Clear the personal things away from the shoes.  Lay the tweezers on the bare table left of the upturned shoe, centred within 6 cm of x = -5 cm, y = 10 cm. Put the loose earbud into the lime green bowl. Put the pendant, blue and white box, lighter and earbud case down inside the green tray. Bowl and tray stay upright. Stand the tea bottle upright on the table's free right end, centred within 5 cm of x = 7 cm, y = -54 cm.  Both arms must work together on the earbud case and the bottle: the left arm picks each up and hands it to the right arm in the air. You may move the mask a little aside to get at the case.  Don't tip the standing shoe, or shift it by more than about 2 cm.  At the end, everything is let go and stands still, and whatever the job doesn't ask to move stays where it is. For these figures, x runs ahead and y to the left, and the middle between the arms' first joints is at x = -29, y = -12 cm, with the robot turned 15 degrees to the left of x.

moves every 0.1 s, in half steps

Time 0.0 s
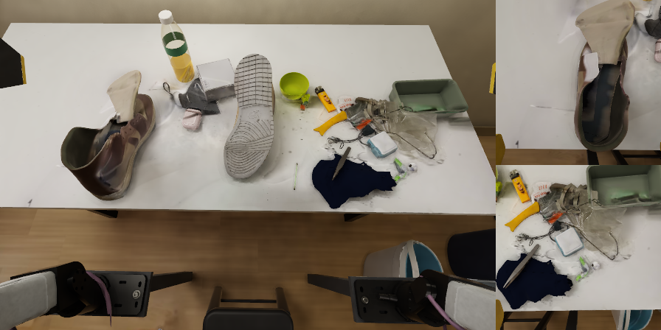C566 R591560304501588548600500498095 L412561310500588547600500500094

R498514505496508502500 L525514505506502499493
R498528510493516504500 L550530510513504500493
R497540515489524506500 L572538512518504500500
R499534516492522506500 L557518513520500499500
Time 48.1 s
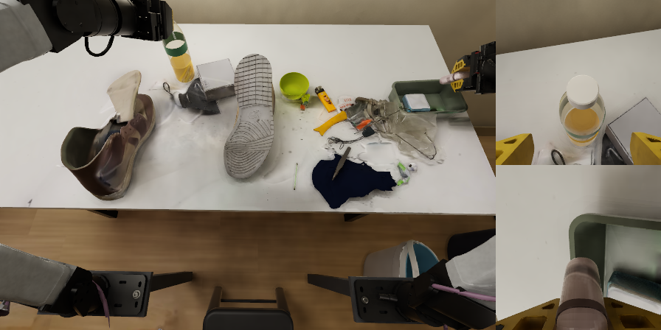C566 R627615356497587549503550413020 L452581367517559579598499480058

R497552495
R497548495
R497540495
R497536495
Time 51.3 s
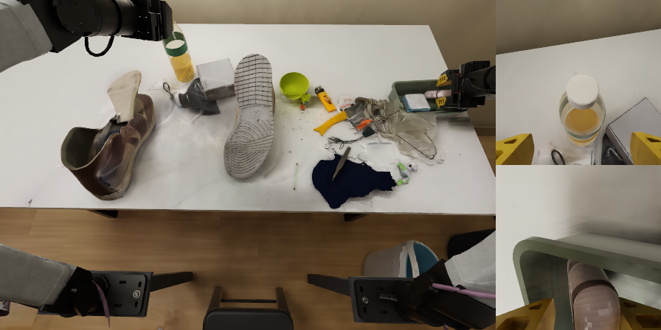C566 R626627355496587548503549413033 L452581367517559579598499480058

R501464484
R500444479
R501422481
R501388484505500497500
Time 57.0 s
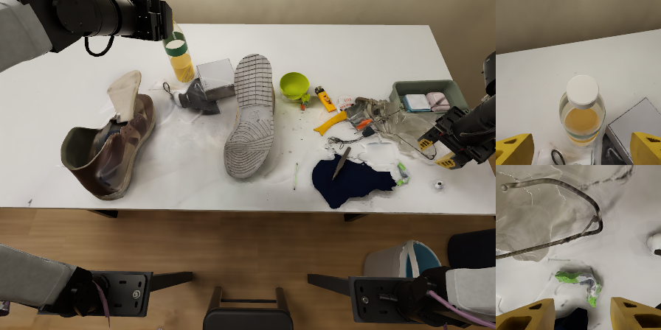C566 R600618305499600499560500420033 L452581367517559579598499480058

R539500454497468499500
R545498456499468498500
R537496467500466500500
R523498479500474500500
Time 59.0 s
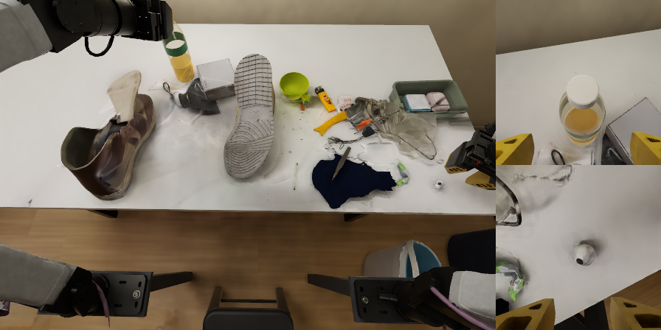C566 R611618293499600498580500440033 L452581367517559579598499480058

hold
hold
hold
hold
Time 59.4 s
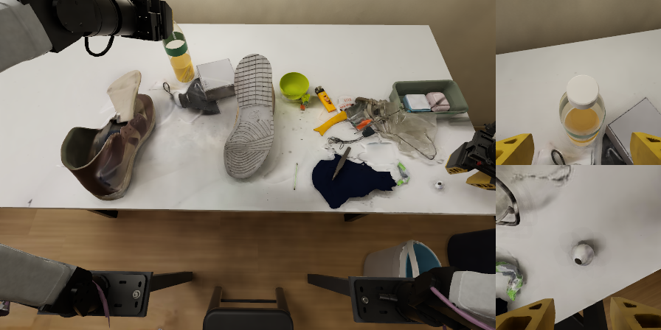C566 R612618293499600498581500441033 L452581367517559579598499480058

R501518502
R503538501
R503554501
R502562499
R502552504
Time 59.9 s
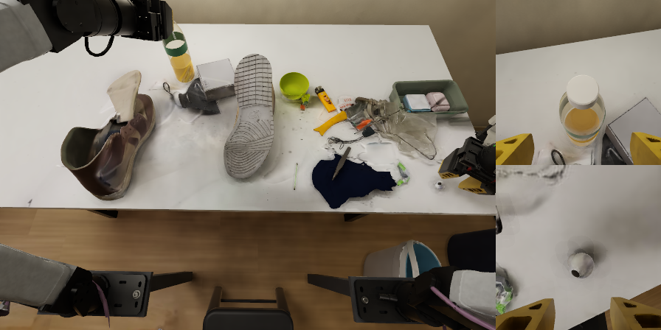C566 R612625292498600497581499441033 L452581367517559579598499480058

R504542507
R504536507
R502534504
R501530502
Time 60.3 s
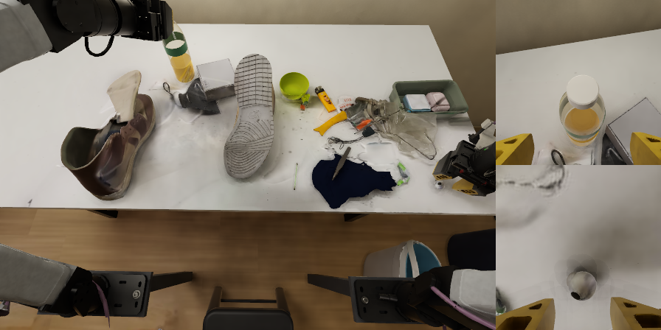C566 R612629293499600498581500441033 L452581367517559579598499480058

R500528500
R500528500
R499524498
R499522498
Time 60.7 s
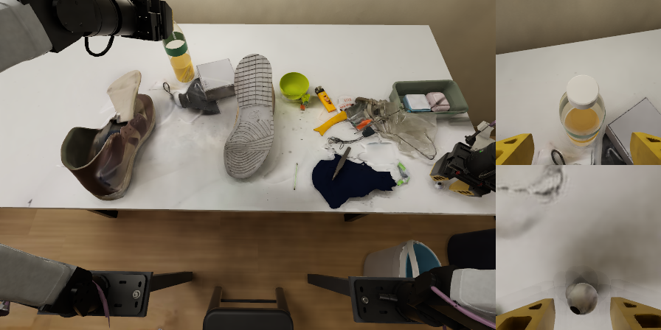C566 R612631294499600499581500441033 L452581367517559579598499480058

R499522498
R498520496
R497518495
R497514495
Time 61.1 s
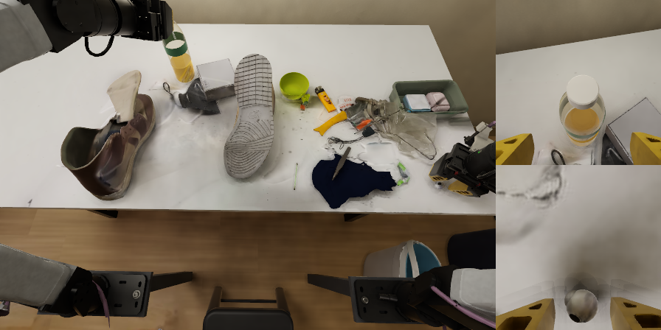C566 R613632294500600499581500441033 L452581367517559579598499480058

R495512496
R495512496
R495510496
R496510497
R496510497
R495510496
R495508496
R495508496
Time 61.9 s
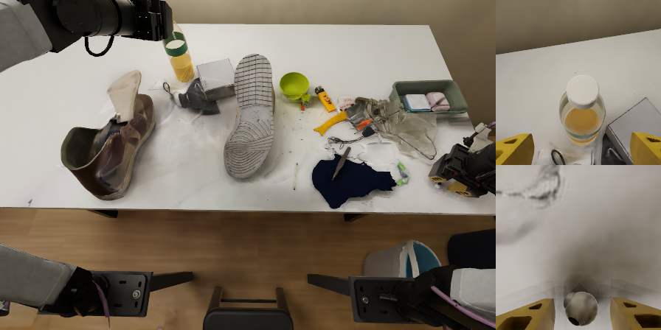C566 R613633294500600499581500441033 L452581367517559579598499480058

R496508497
R496508497
R496508497
R496508497
R496508497
R496506497
R496504497
hold
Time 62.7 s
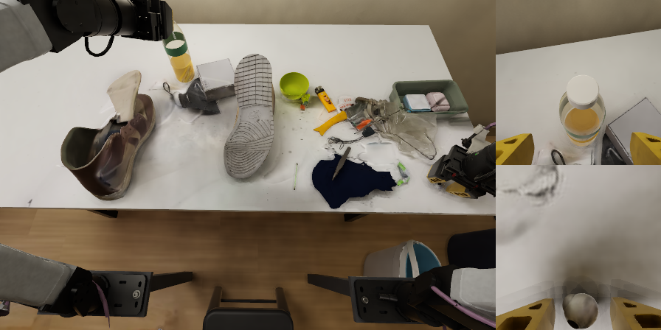C566 R612633293499600498581500441033 L452581367517559579598499480058

hold
R500500500502500499495
R500500500502500499495
R498498501502500499495
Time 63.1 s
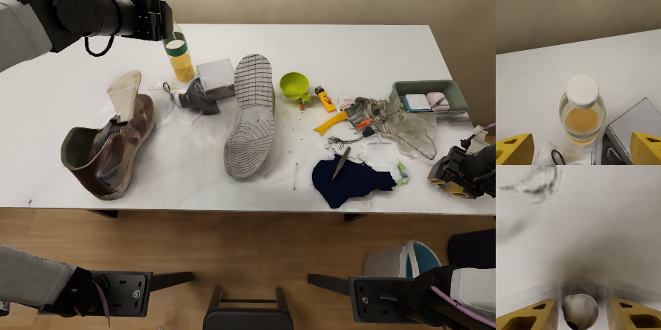C566 R612634293499600498581500441029 L452581367517559579598499480058

R501496502502500499495
R501496502502500499495
R501496502502500499495
R501496502502500499495
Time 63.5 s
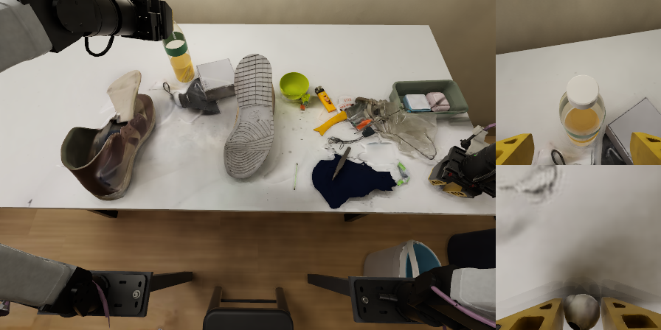C566 R612634293499600498581500441021 L452581367517559579598499480058

R501496502502500499495
R501496502502500499495
R501496502502500499495
R501496502502500499495
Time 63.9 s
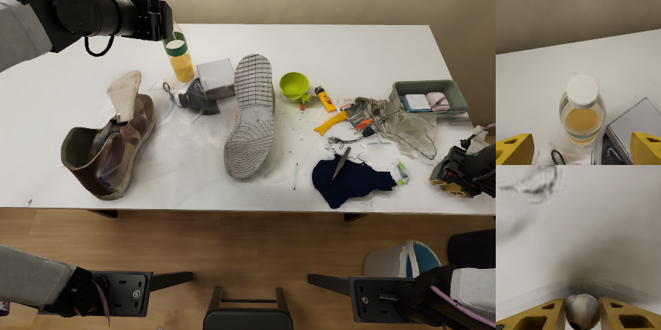C566 R612634293499600498581500441020 L452581367517559579598499480058

R501496502500500500508
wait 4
R501496502
hold
hold
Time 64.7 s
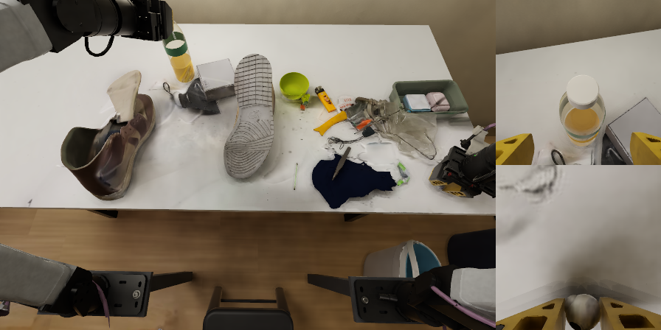C566 R612634293499600498581500441020 L452581367517559579598499480058

hold
R502498504
R502498504
hold
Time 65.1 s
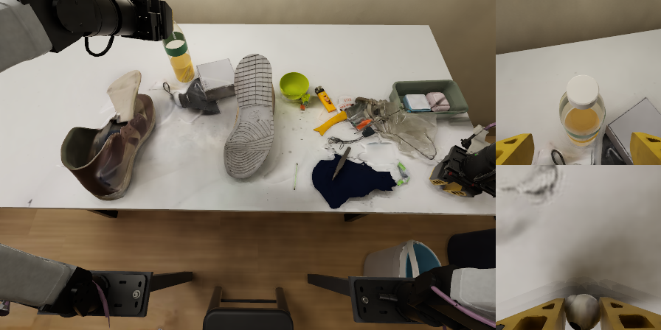C566 R612633293499600498581500441020 L452581367517559579598499480058

hold
R500474500
R500448500
R497426504
R494418501
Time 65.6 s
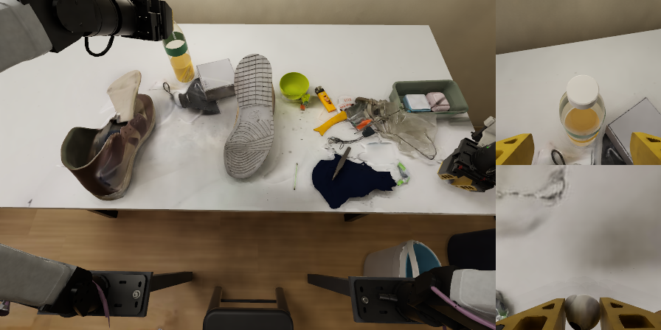C566 R613626295500600500581500441020 L452581367517559579598499480058

R476418506503488501500
R459420513505476502500
R442432526510464502500
R432442538513460502500
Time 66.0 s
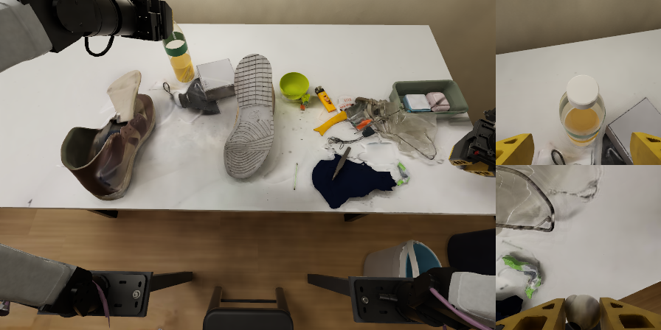C566 R609613299501600506587502450020 L452581367517559579598499480058

R441462534511466503500
R440478541510470502500
R438486549510470502500
R432490556513470500500
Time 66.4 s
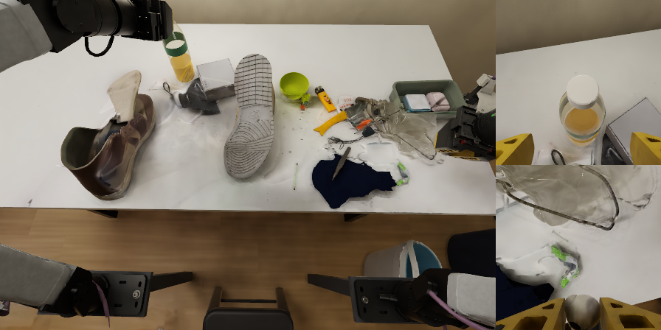C566 R599609305499599510594504465020 L452581367517559579598499480058

R432494563514470501500
R433502565514472501500
R432504572516472501500
R451506558512480501500
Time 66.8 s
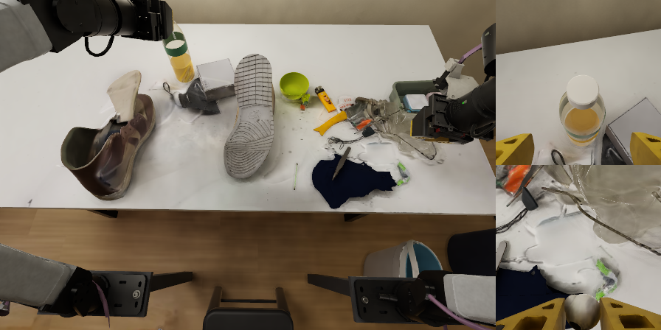C566 R589608312497599515598506479020 L452581367517559579598499480058

R450506560513480500500
R448506564513478500500
R435506573516472501500
R448506559513478500500
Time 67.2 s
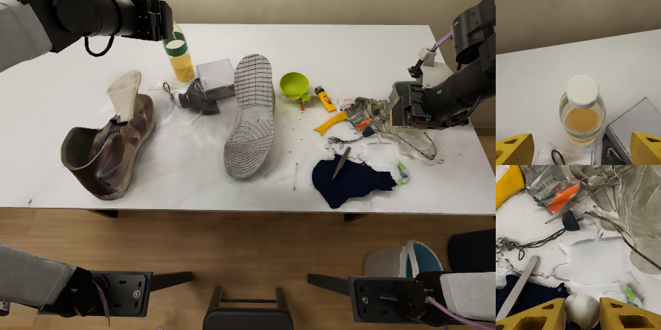C566 R580608320495598520599507492020 L452581367517559579598499480058

R449506561513478500500
R443506564513476500500
R431506575516472501500
R445508559513478500500
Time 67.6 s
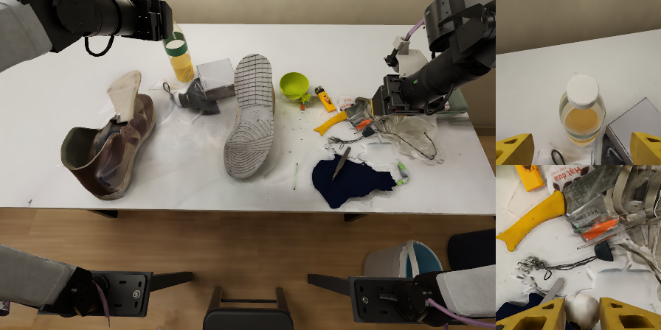C566 R571608328492597524600507504020 L452581367517559579598499480058

R447506558514478501500
R442506562516476501500
R428506574516470501500
R441508560513476500500
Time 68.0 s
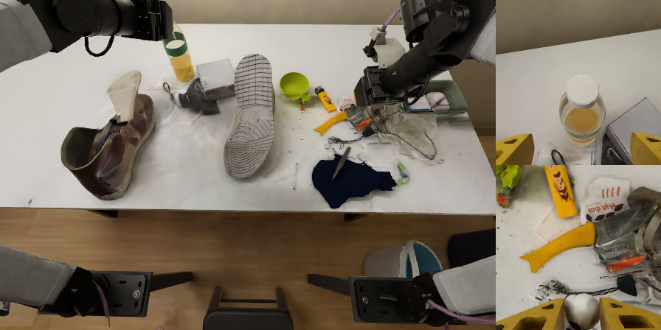C566 R563608336489595528598506516020 L452581367517559579598499480058

R441508560514476501500
R440506561514476501500
R426506573516470501500
R438508558514476501500
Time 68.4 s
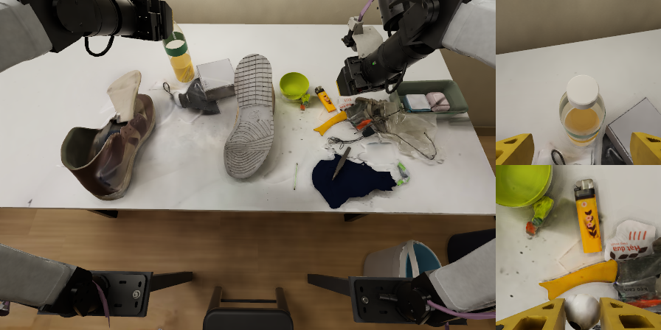C566 R555608344486594532596505528020 L452581367517559579598499480058

R437510556514474501500
R436510559514474501500
R423508573516470501500
R437510556514476501500
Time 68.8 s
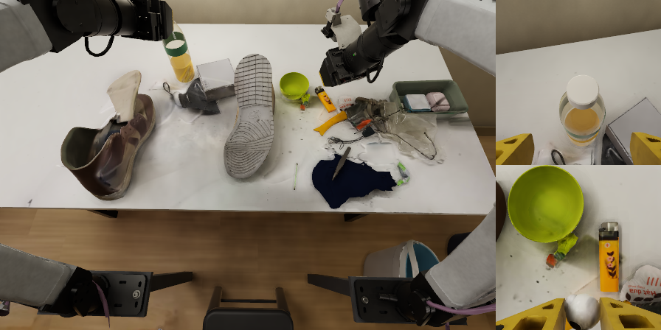C566 R547608352482592535592503539020 L452581367517559579598499480058

R437518552512476501500
R442522549510478502500
R439524555512478501500
R446526540510482502500
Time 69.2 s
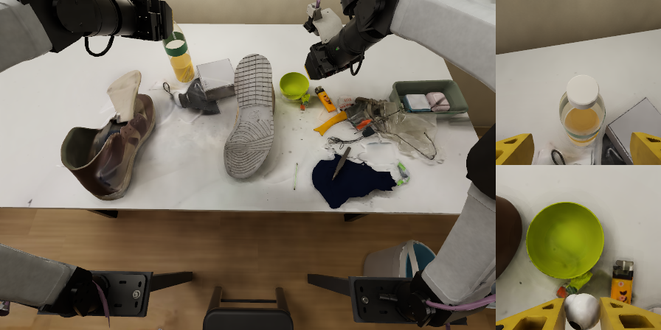C566 R540610358479591537588501548020 L452581367517559579598499480058

R457532530505488502500
R465532528505492502500
R469532530505494502500
R469534528505496502500
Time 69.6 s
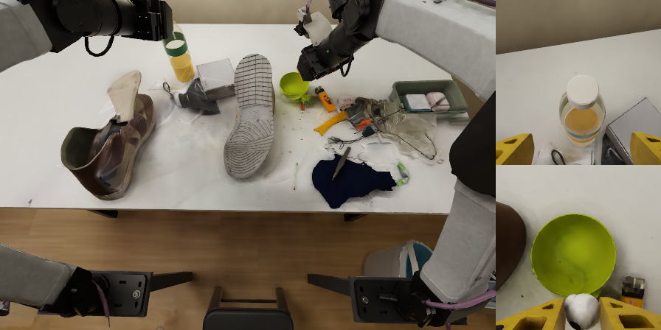C566 R537613360478591536586501550020 L452581367517559579598499480058

R470530525505496502500
R472528524505496502500
R475526525505498502500
R475526525505498502500
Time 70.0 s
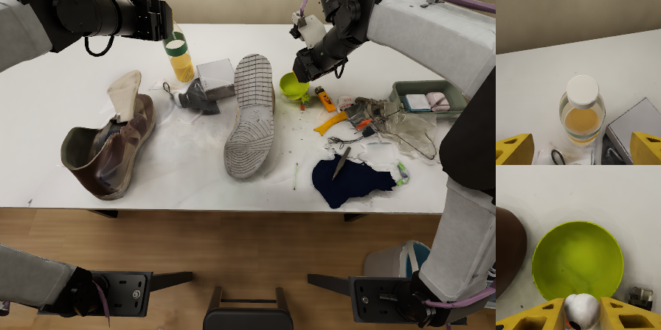C566 R535615362478590536586501551020 L452581367517559579598499480058

R475526522
R478522518
R482518517
R483514516
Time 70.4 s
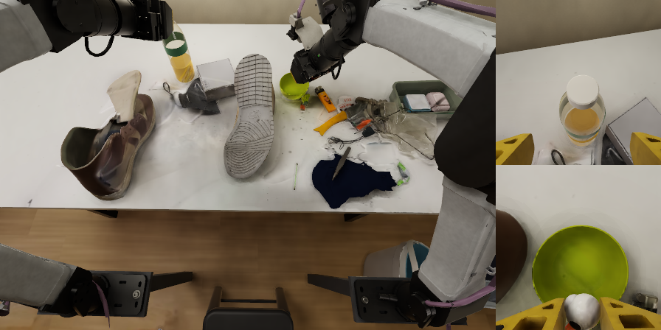C566 R534617362477590536586501552020 L452581367517559579598499480058

R483514516
R486514512
R490510510
R491510509
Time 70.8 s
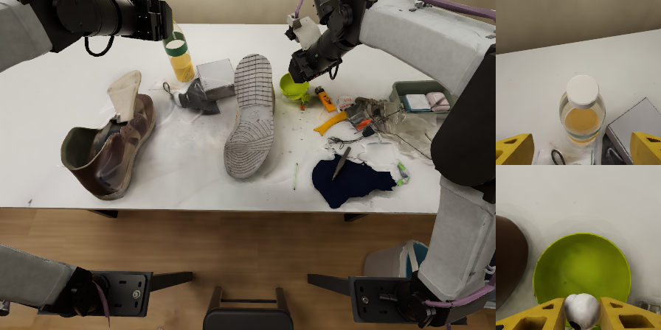C566 R533617363477590537585500552020 L452581367517559579598499480058

R493508508
R494508506
R494506506
R496508505
R496508505
R496508505
R496508505
R495508503
R496508505
R496508505
R496508505
R494528506
R494544506
